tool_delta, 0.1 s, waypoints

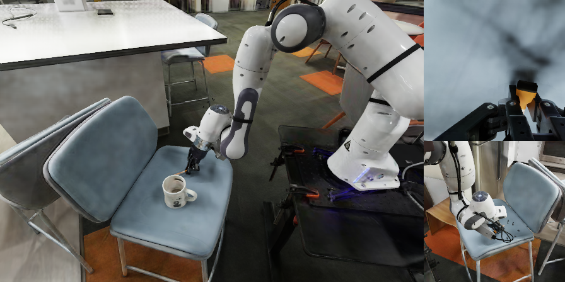R -77 730 593, -36 93 -8, 19 -1 -98, 16. Camera 750, 3 68 74, 100 -4 0

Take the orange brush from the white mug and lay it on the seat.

R499497501501499501484
